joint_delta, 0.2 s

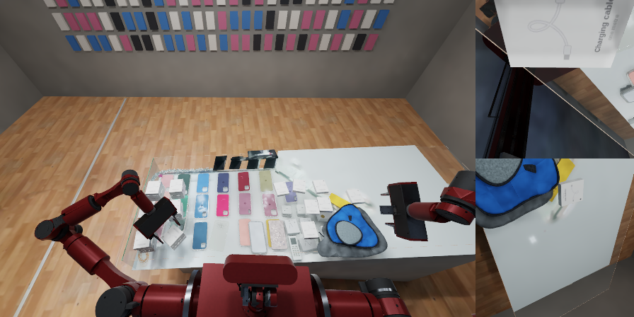R joints 80 44 -24 -108 121 103 -37, 280 -465 349, 47 -18 -86, 88 3 47, 92. L joints -15 31 -1 -114 57 -91 67, 271 367 106, -21 -30 -93, 82 -57 0, 92. Camera -65 34 1017, 65 3 -76, 3 -100 -2

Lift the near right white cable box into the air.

R375537540545488511367499 L500500500500500500500499
